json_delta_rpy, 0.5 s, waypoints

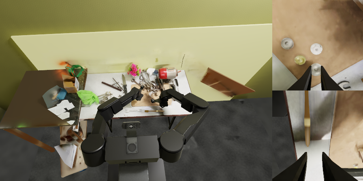R 445 -263 78, 0 0 -100, 100 -1 0, 25. L 545 -50 52, 16 -10 -98, -58 -82 -1, 15. Camera -195 -30 1263, 57 0 -82, -4 -100 -2

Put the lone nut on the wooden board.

{"right": {"position": {"x": -0.2, "y": 0.1, "z": -0.3}}, "left": {"position": {"x": -12.3, "y": -15.3, "z": -18.3}, "rotation": {"roll": -0.5, "pitch": -0.1, "yaw": -1.0}, "grip": 0.09}}
